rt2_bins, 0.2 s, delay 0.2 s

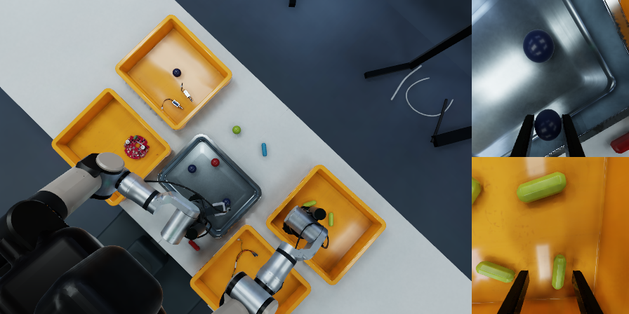R 441 -311 29, 0 -8 -100, -100 7 0, 55. L 223 -32 32, 14 -10 -99, -62 -79 0, 33. Camera 410 -26 1190, 4 4 -100, 70 -72 0

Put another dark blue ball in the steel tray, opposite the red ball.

0 128 127 127 128 128 127 187 128 128 127 127 128 128 44
